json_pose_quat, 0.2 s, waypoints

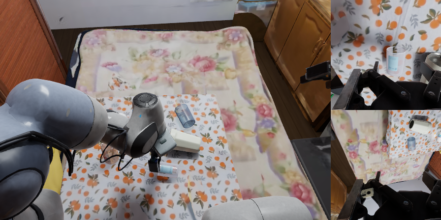R 326 -494 458, 46 25 -85, 2 96 29, 88. L 306 -44 107, -3 -9 -100, 97 -25 -1, 88. Camera -127 -25 958, 62 -6 -78, -10 -100 0
{"right": {"position": [0.326, -0.494, 0.458], "rotation": [0.233, 0.043, 0.962, 0.138], "gripper": 0.088}, "left": {"position": [0.306, -0.044, 0.107], "rotation": [0.026, 0.791, 0.610, -0.040], "gripper": 0.088}}

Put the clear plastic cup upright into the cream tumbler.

{"right": {"position": [0.325, -0.494, 0.458]}, "left": {"position": [0.308, -0.045, 0.064], "rotation": [0.026, 0.794, 0.607, -0.034]}}
